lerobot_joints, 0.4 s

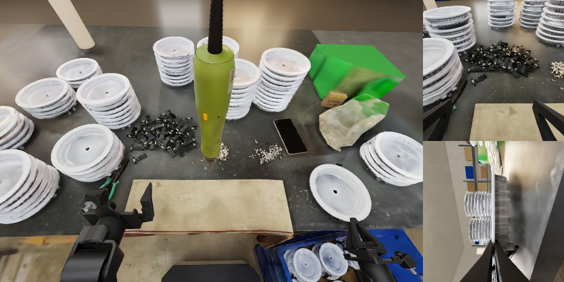R joints 24 34 -5 -101 -124 12 -3, 357 -396 37, 100 -2 0, 0 -1 -100, 3. L joints 3 -6 1 120 5 0 -54, 445 225 120, 94 -1 -35, -2 -100 -3, 99. Camera 325 26 534, 53 -3 -85, -2 -100 2
{"right_j1.pos": 24.0, "right_j2.pos": 34.0, "right_j3.pos": -5.0, "right_j4.pos": -101.1, "right_j5.pos": -123.6, "right_j6.pos": 11.9, "right_j7.pos": -2.8, "right_grip.pos": 3, "left_j1.pos": 3.1, "left_j2.pos": -6.0, "left_j3.pos": 1.5, "left_j4.pos": 120.2, "left_j5.pos": 4.8, "left_j6.pos": 0.4, "left_j7.pos": -53.8, "left_grip.pos": 99}

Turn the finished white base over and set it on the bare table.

{"right_j1.pos": 23.3, "right_j2.pos": 33.1, "right_j3.pos": -6.0, "right_j4.pos": -100.1, "right_j5.pos": -123.5, "right_j6.pos": 11.2, "right_j7.pos": -2.4, "right_grip.pos": 24, "left_j1.pos": 2.7, "left_j2.pos": -5.8, "left_j3.pos": 1.4, "left_j4.pos": 120.1, "left_j5.pos": 4.6, "left_j6.pos": 0.4, "left_j7.pos": -53.4, "left_grip.pos": 99}
